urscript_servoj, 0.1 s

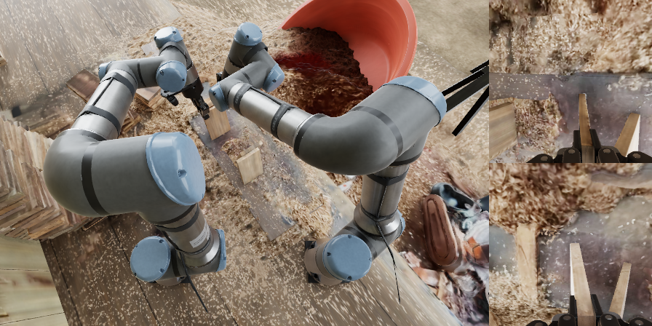R joints -53 -115 -91 -52 104 93, 587 90 158, 2 32 -95, -81 -55 -20, 16. L joints -82 -102 -100 -80 80 244, 511 160 158, -18 -20 -96, 80 54 -26, 12. Camera -43 -2 949, 41 1 -91, 0 -100 -2
servoj([-0.9200, -2.0001, -1.5804, -0.9126, 1.8182, 1.6243]) # right
rq_move(208) # right
servoj([-1.4286, -1.7776, -1.7520, -1.3968, 1.3971, 4.2643]) # left
rq_move(220) # left

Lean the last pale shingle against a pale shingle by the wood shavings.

servoj([-0.9181, -1.9968, -1.6004, -0.8812, 1.8189, 1.6320]) # right
rq_move(255) # right
servoj([-1.4243, -1.7910, -1.7452, -1.4055, 1.3931, 4.2688]) # left
rq_move(255) # left
